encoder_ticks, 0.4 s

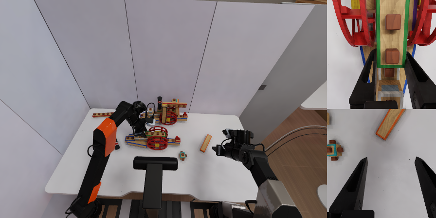R joints -6 73 -60 39 12 -2, 256 -319 159, 58 14 -81, 5 -99 -14, 59. L joints -27 132 -136 79 -20 61, 362 81 100, 0 -40 -92, -100 1 0, 31. Camera -100 -13 808, 70 -1 -72, 3 -100 4
1983,2874,1369,2497,2186,2027,59,1736,3551,505,2942,1818,2746,31

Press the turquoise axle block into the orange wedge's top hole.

2091,3008,1307,2537,2083,2245,59,1735,3561,492,2953,1821,2747,0
